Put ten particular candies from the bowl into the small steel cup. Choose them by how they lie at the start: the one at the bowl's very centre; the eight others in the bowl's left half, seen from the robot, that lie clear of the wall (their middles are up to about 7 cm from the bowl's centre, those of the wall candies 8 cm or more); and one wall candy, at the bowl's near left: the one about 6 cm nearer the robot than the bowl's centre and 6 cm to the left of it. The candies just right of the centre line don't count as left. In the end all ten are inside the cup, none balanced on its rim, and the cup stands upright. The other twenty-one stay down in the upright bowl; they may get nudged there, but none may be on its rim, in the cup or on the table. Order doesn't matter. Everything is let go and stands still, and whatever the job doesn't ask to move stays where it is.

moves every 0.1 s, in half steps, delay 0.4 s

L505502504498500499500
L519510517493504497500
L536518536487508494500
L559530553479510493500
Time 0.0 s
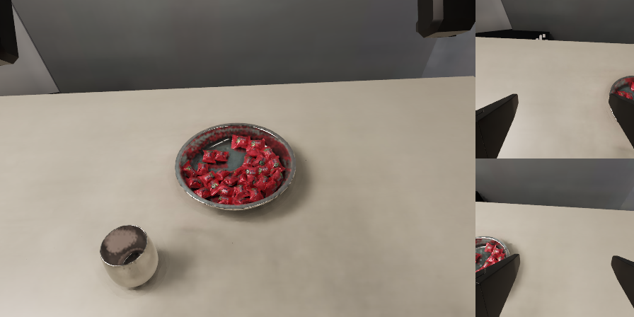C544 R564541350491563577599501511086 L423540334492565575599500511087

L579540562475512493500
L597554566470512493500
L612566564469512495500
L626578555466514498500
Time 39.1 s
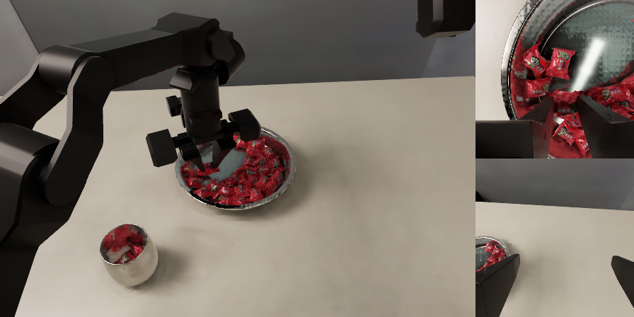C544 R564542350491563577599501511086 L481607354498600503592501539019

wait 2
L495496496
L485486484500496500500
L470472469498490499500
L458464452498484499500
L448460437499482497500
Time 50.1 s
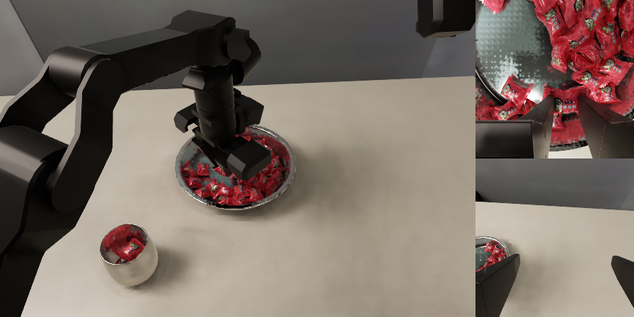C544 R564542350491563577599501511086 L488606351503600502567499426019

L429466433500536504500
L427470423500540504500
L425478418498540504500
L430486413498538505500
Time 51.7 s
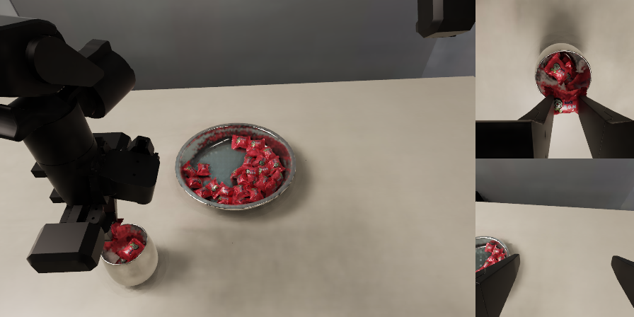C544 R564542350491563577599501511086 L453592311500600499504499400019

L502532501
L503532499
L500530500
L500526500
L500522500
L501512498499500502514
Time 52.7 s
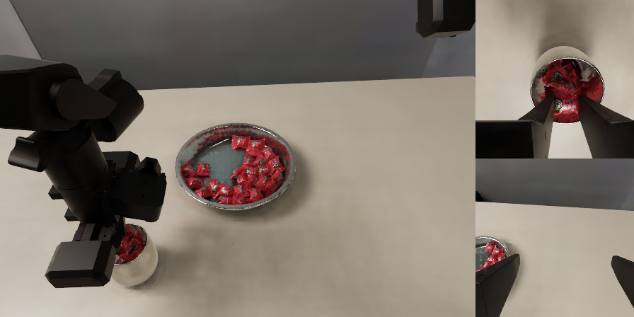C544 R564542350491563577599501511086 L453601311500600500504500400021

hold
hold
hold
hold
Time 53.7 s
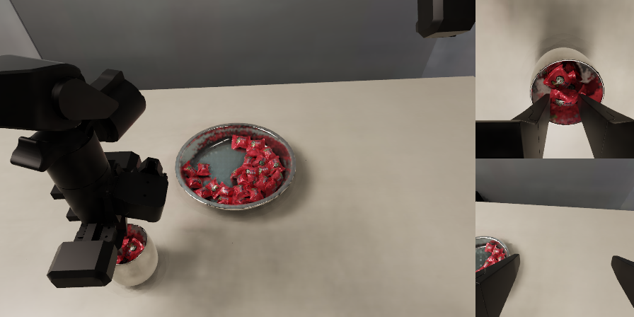C544 R564542350491563577599501511086 L454600311500600499504499400026

L504478511500500500508
L505486509
L503494503
hold
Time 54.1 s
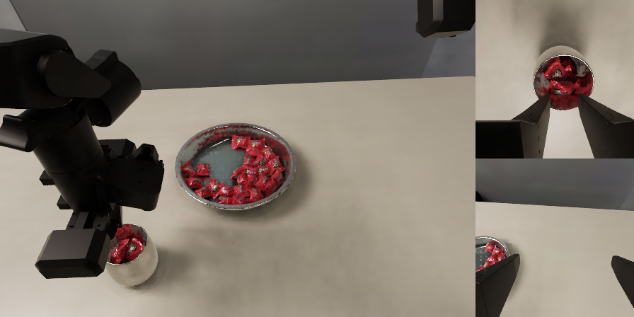C544 R564542350491563577599501511086 L454594311500600499504499400028

hold
hold
L502500505
L510498522501498498500
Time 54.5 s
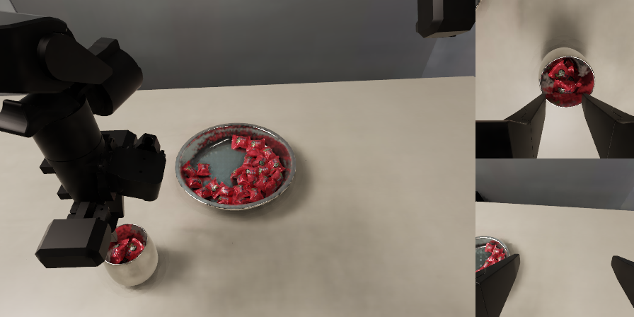C544 R564542350491563577599501511086 L454592312499600499504499400034

L520496542502496496500
L529496562501494494500
L537500578501492492500
L542506592501490492500
L546512598501490492500
L548520598500490489500
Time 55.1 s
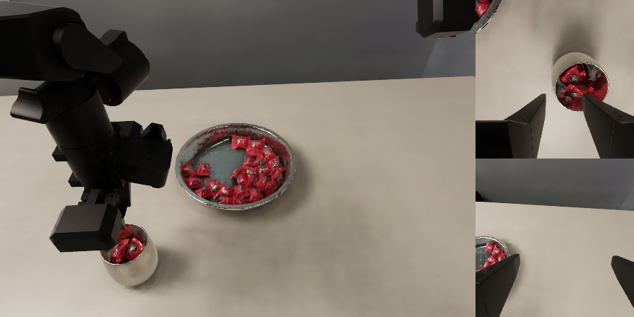C544 R564542350491563577599501511086 L457592318500600500506500400034

L547526594500492489500
L544534588500492491500
L539538579501492492500
L533538568501492492500
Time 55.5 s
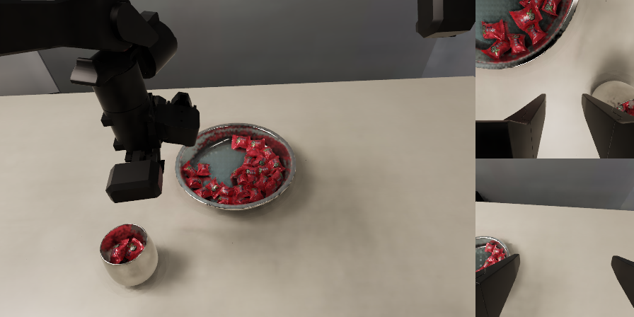C544 R564542350491563577599501511086 L465594336506600501512500401034

L528534554501492494500
L522528539500494496500
L512518521
L505506509
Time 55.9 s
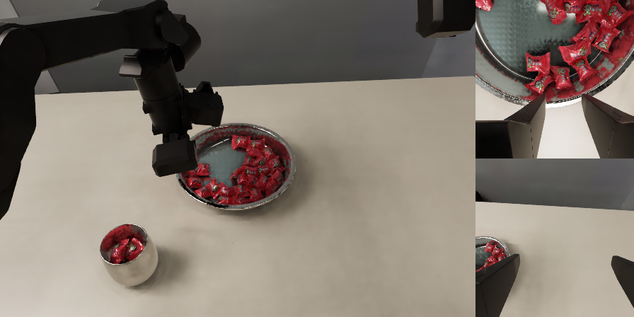C544 R564542350491563577599501511086 L473602353511599501518499402034

hold
hold
hold
hold
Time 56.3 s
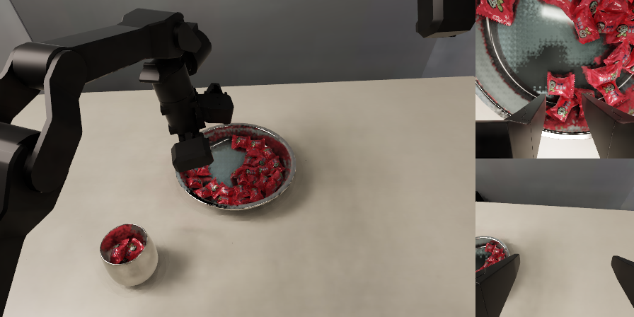C544 R564542350491563577599501511086 L477607360514599502521499402034

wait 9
L503512499
L504524502
L504530502
L505528502
L505526502
L504524502
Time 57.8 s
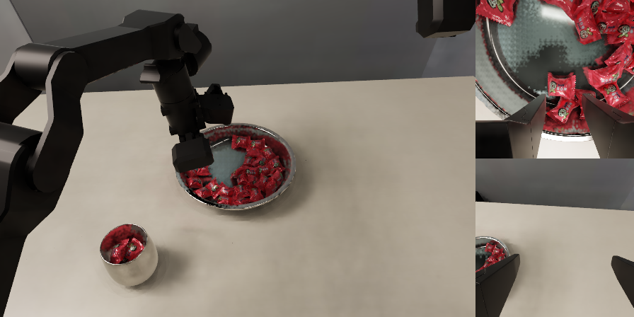C544 R564542350491563577599501511086 L477609360514599502521499402034

L502518501
L502508501500500500495
L500502500500500500495
L500500500500500500492
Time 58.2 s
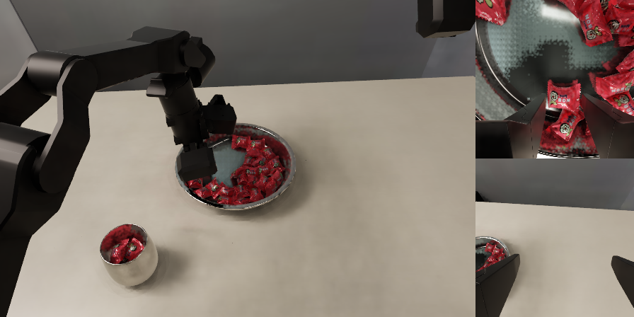C544 R564542350491563577599501511086 L478614360514599502521499402034

L500500500500500500492
L500500500500500500492
L500500500500500500492
L500500500500500500495
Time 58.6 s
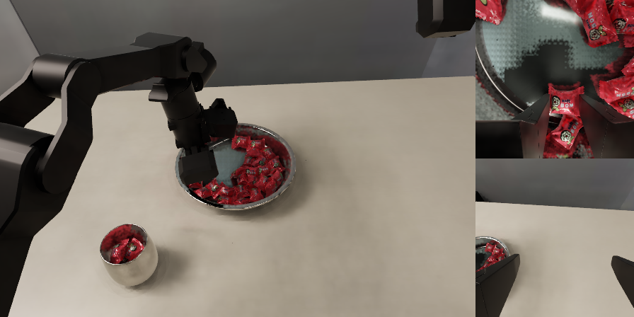C544 R564542350491563577599501511086 L478616360514599502521499402026

L500500500500500500492
L500500500500500500495
L500500500500500500495
L498488499500500500506
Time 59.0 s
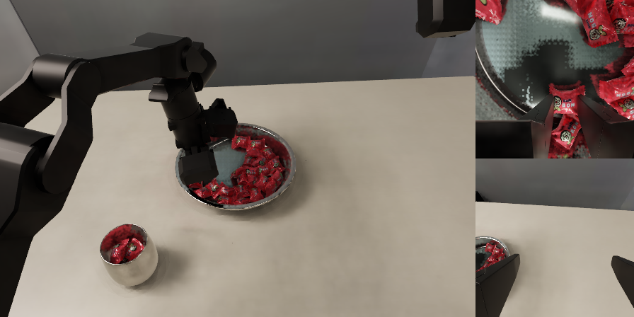C544 R564542350491563577599501511086 L478616360514599502521499402019

L496476498
L494470499
L494472499
L495478498
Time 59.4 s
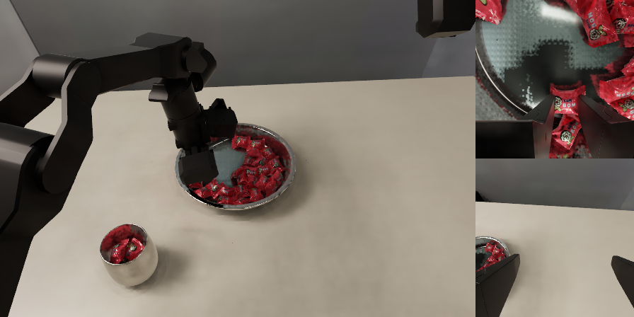C544 R564542350491563577599501511086 L478616360514599502521499402018

L497478497
L497478492
L495480487
L496490489
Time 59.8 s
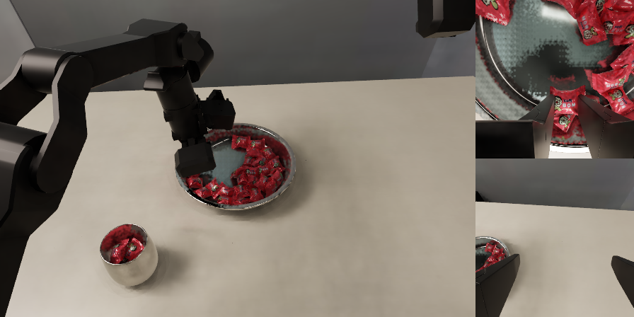C544 R564542350491563577599501511086 L477611360514599502522499402018

L497496497
hold
hold
L499496497500502500500
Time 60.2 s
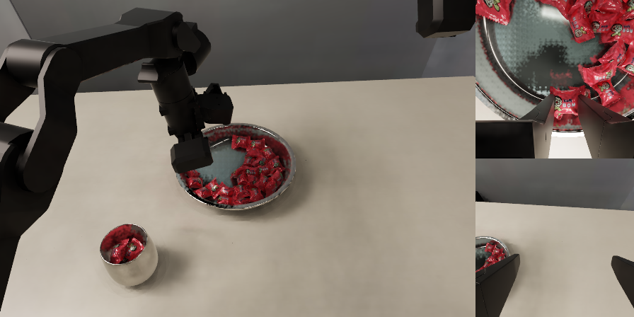C544 R564542350491563577599501511086 L476607358514599502522499402018

L494490484501510503500
L488478468503520503500
L482470452504528506500
L478464437503536508500
L471464423504542511500
L467466413504546511500
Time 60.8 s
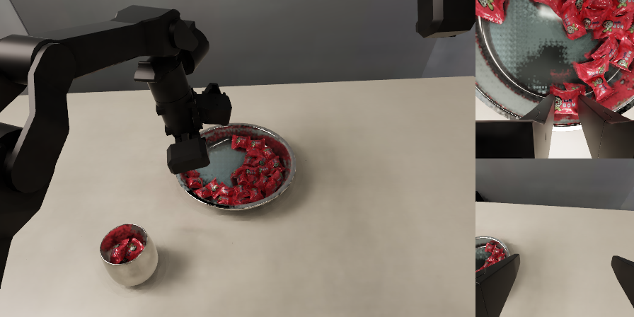C544 R564542350491563577599501511086 L476605356514599501517499402018

L462470406503548512500
L460478400501548512500
L459486402502546510500
L460494405500544509500
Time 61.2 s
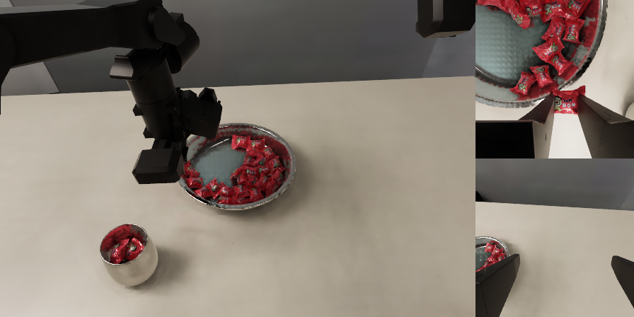C544 R564542350491563577599501511086 L471597342510600500491501400018

L464498415500540509500
L469504429499534506500
L474506446499526506500
L484504468500516504500
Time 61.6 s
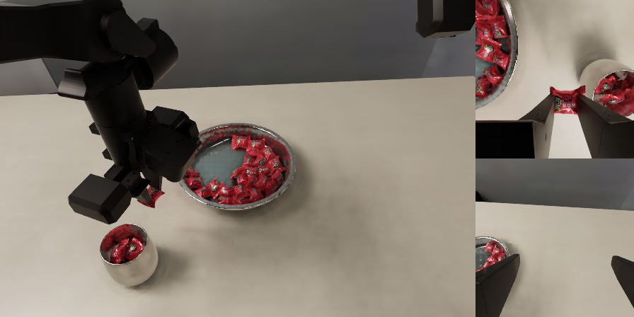C544 R564542350491563577599501511086 L463592323504600500459501409018

L494500489502506501500
hold
hold
hold
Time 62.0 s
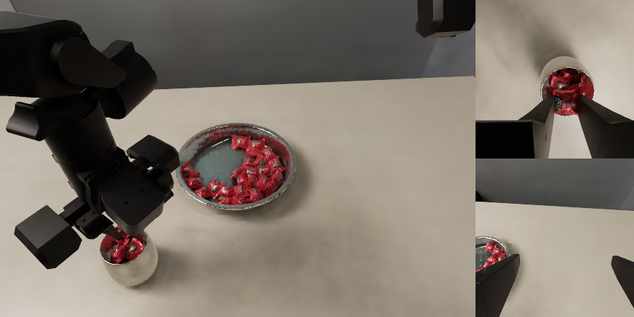C544 R564542350491563577599501511086 L458592310500600499440499420018

hold
L500512500
L500524500
L501530498
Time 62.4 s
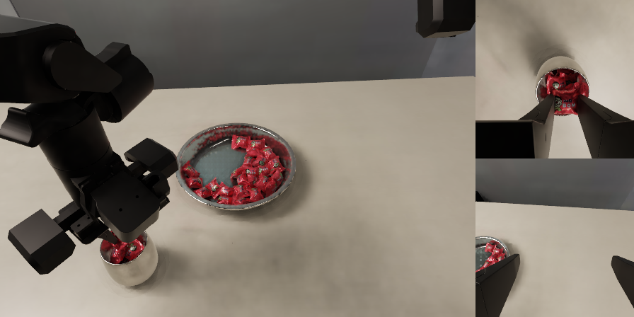C544 R564542350491563577599501511086 L457592309500600500439500421018

L503530499
L503528499
L502524501
L500520500
L500510500499500502514
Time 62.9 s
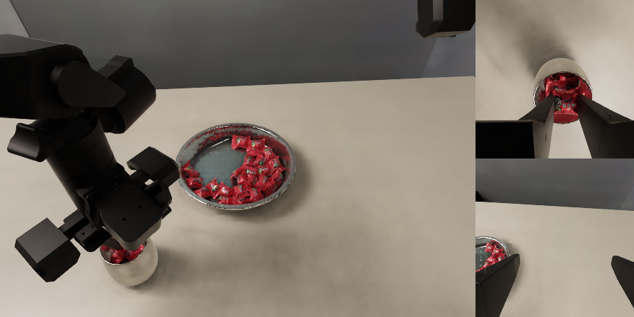C544 R564542350491563577599501511086 L457597309500600500439500421018

L500504500500500500509
hold
L500500500500500500495
hold
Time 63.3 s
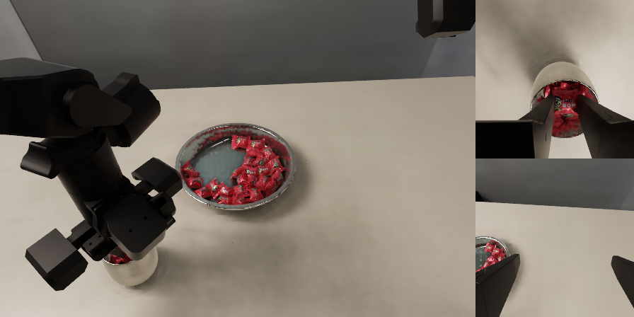C544 R564542350491563577599501511086 L458601309500600500439500421021

hold
hold
hold
hold
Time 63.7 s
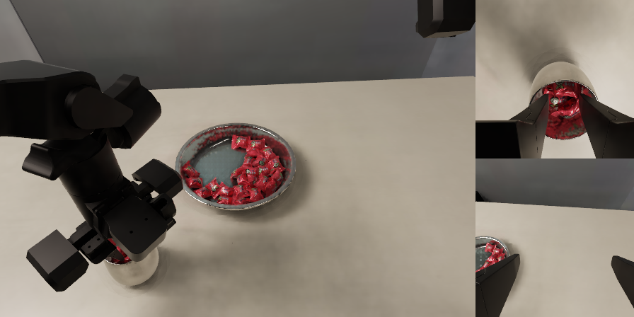C544 R564542350491563577599501511086 L458601309500600500439500421027

L501488498
L501476498
L500470500
L500470500
L500476500
L503480503500500500508
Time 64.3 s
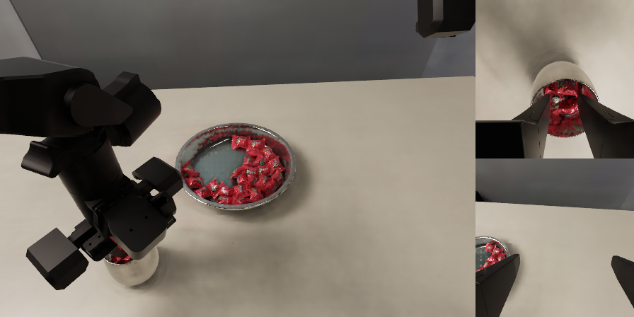C544 R564542350491563577599501511086 L458600309500600500439500421026

L507480508500500500508
L506486507
L501496503
hold
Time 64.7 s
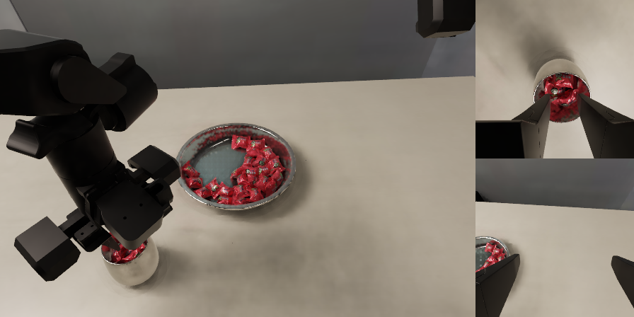C544 R564542350491563577599501511086 L458594309500600500439500421028

hold
hold
hold
L505500504
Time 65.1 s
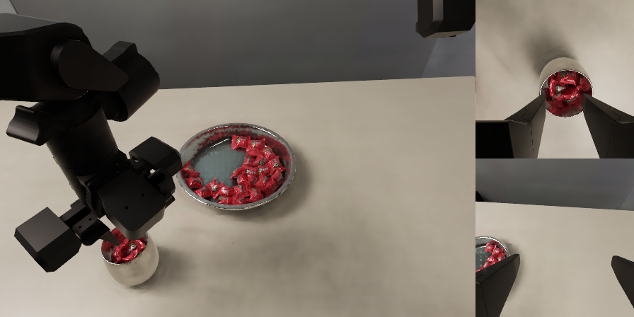C544 R564542350491563577599501511086 L459592310500600500439500421033

L514496522503498499500
L526494545503496499500
L539496564503494497500
L551500580506492496500
L561504589506492496500
L568510597506490496500
L572518597507490494500
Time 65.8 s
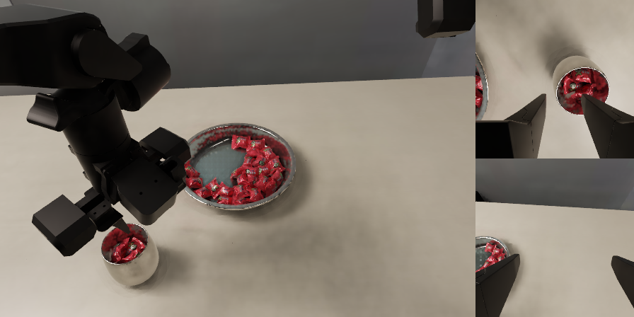C544 R564542350491563577599501511086 L462592316500600501440501420033

L575528591507490494500
L572532583507490494500
L567536574507490494500
L560538562507492494500
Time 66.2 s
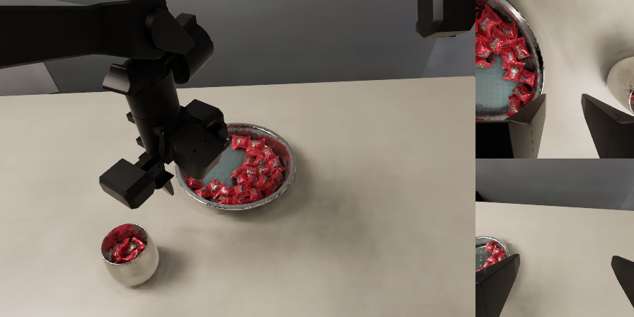C544 R564542350491563577599501511086 L475594334502600505445506417033

L551536547504494495500
L539528535503494497500
L524516520
L509506509
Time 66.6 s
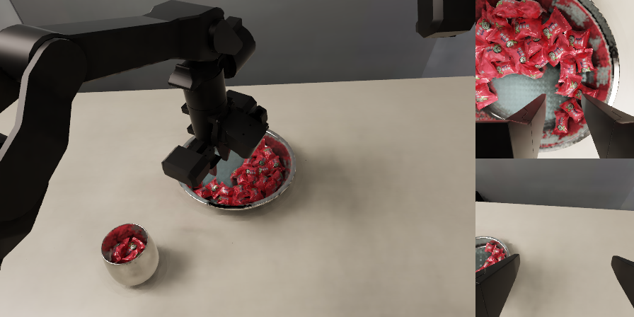C544 R564542350491563577599501511086 L488602350505599510451511414033

hold
hold
hold
hold
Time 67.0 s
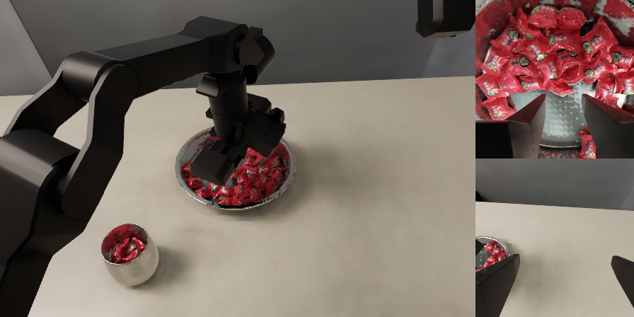C544 R564542350491563577599501511086 L495607356506599512454514412033

L499512502
L499522506
L500528511
L500528509
L500526504
L502526501
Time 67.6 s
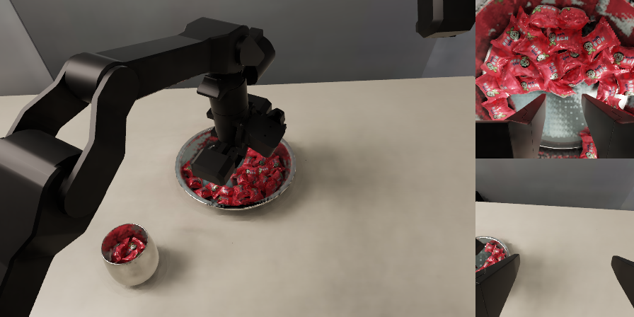C544 R564542350491563577599501511086 L495608356506599512454514412033

L502518501
L502506501501500498495
L499500502501500498495
L500500500500500500492
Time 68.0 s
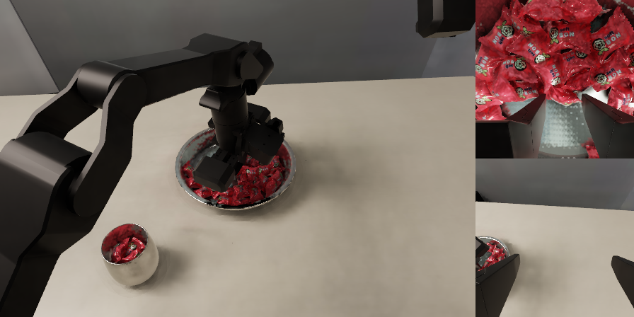C544 R564542350491563577599501511086 L495614357506599512454513412033

L499498502500500500492
L502498501500502500492
L500502500500500500492
L500500500500500500492
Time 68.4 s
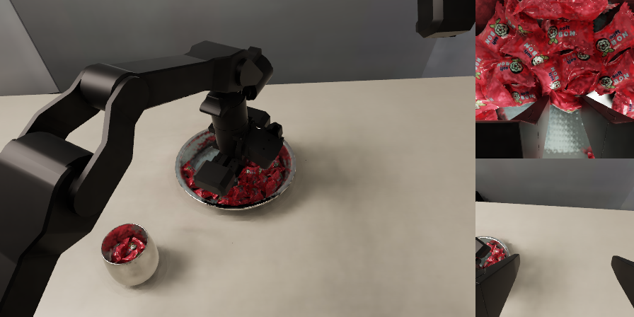C544 R564542350491563577599501511086 L495616358506599512455514412026

L498502499500500500495
L500498500500500500506
L499488497
L498474499
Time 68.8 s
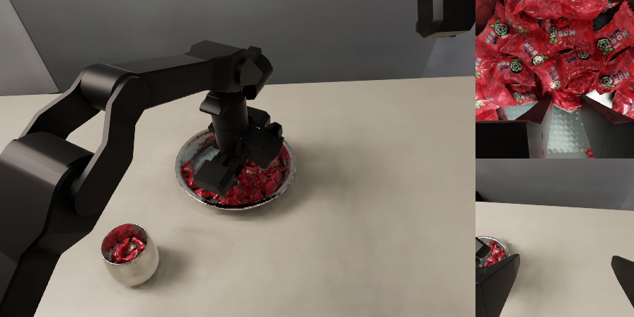C544 R564542350491563577599501511086 L495616358506599512454514412022

L497470497
L498474495
L499478497
L499480497
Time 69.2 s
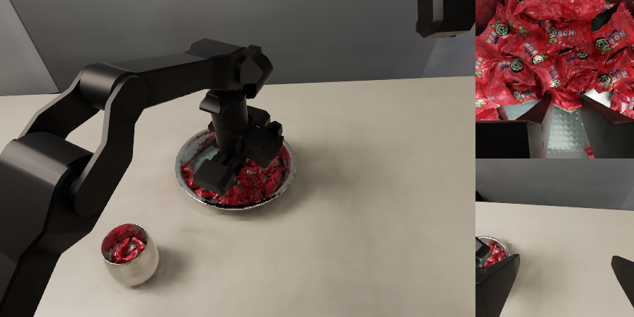C544 R564542350491563577599501511086 L495614357506599512454513412022

L494480493
L490482489
L493490490
L498498495
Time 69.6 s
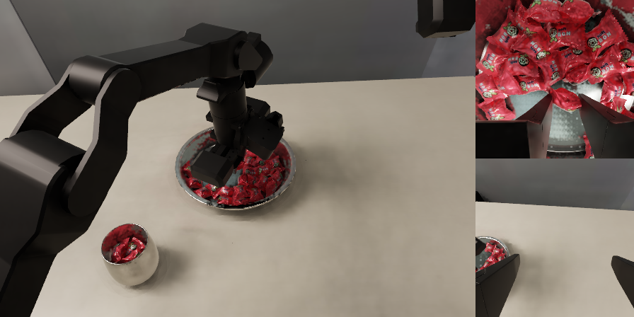C544 R564542350491563577599501511086 L495609357506599512454514412022

hold
hold
hold
L495496496
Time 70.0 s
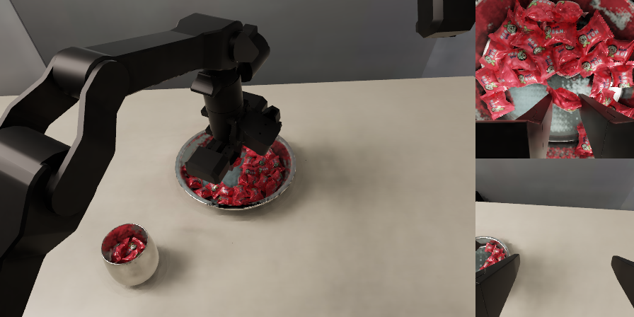C544 R564542350491563577599501511086 L493606356506599512454514412022

L478486486498496499500
L458474472496490500500
L437466454493484501500
L423462438492480503500
L415464422491478505500
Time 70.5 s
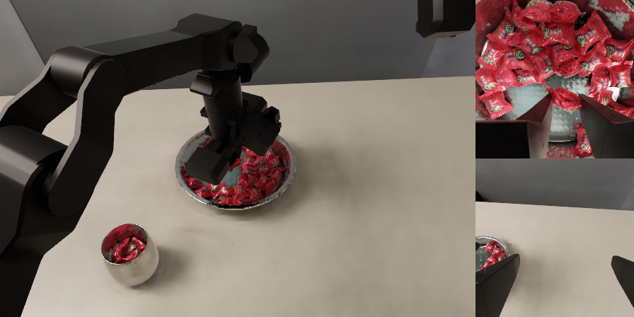C544 R564542350491563577599501511086 L492606355506599512455513412022

L411470411490478502500
L412476403490478502500
L417486398490478502500
L428494403492480503500
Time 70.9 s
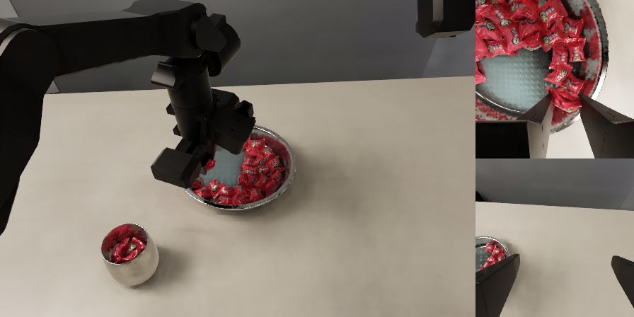C544 R564542350491563577599501511086 L480598345504600508464509407022

L440498415492482503500
L455502434495486502500
L474502460497492501500
L490504482
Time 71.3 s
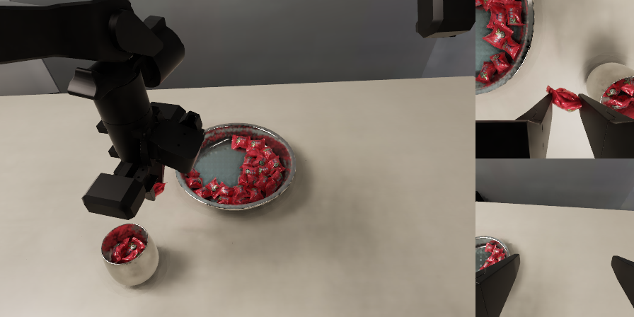C544 R564542350491563577599501511086 L463593326501600503478503402022

hold
hold
hold
hold
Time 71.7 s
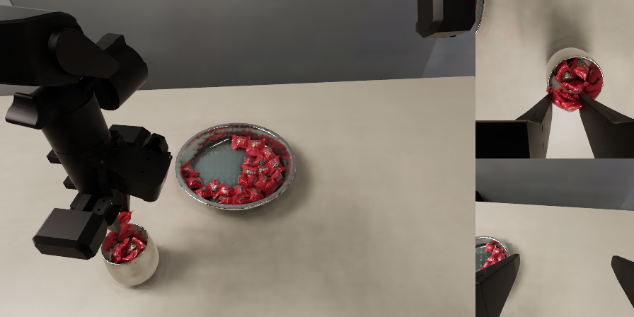C544 R564542350491563577599501511086 L455592314499600499486499401022

L500508500
L500516500
L499520502
L499520502
L499518502
L499514502
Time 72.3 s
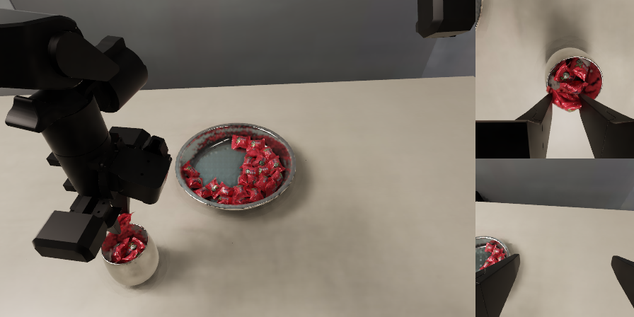C544 R564542350491563577599501511086 L455593314500600500486499401022

L500510500
L500506500500500500514
L500502500500500500513
L500500500500500500507
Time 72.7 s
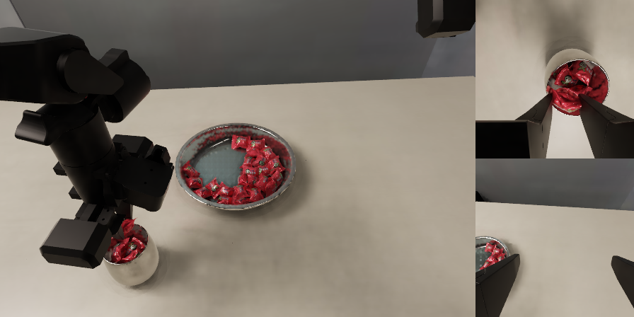C544 R564542350491563577599501511086 L455597314500600500486500401022

hold
hold
hold
hold
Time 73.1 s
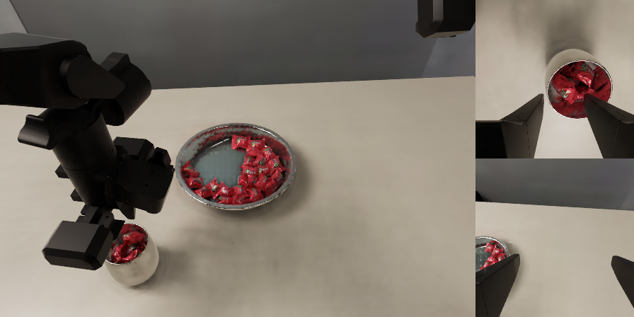C544 R564542350491563577599501511086 L455598314500600500486500401034

hold
L500488500
L500476500
L500480500
L505482504
L508480510
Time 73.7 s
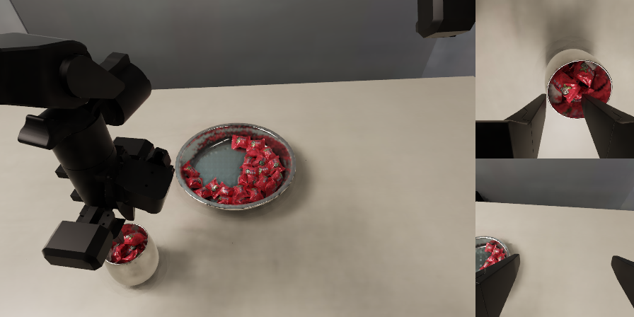C544 R564542350491563577599501511086 L455597314500600500486500401033

L507484510
L501496503
hold
hold
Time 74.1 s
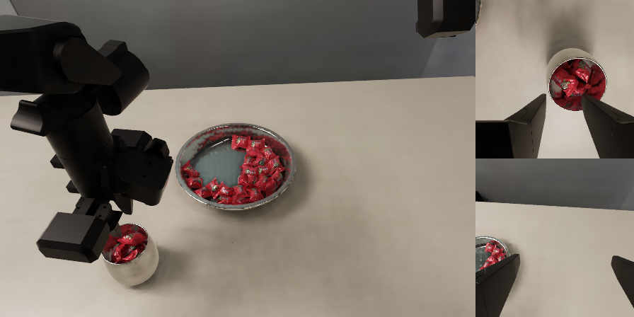C544 R564542350491563577599501511086 L456593315500600500486500401033

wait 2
L505500504
L515500520500494500500
L525500542500488500500
L538500561500484500500
L549506571501482498500
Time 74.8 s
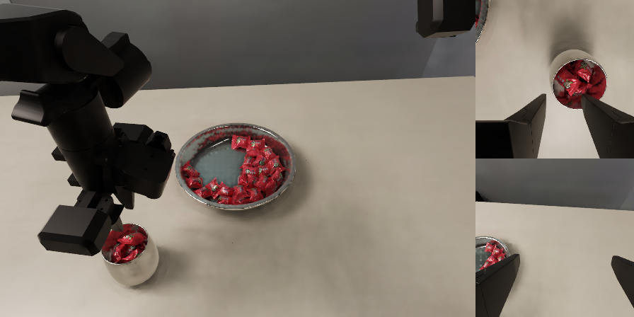C544 R564542350491563577599501511086 L456592316499600499486499401033

L557516578501480498500
L562524581498478499500
L565532575498478499500
L562538566500478500500
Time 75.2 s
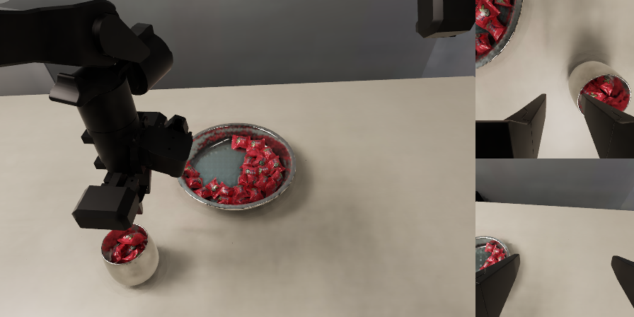C544 R564542350491563577599501511086 L462593325499600499495499400033

L556540556500478500500
L549538547500482500500
L537530534501486498500
L522518519501492498500
